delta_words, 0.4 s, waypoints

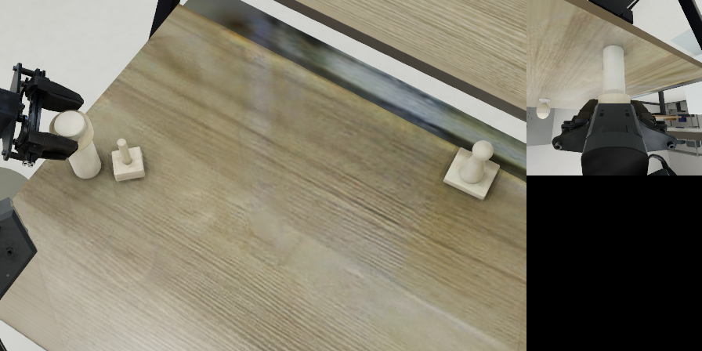R -189 662 385, 82 57 3, -2 -1 100, 39. Camera 748, 0 89 45, 100 0 0

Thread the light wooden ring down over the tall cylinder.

R left 2 down 11 near 1 ccw 1 close 39
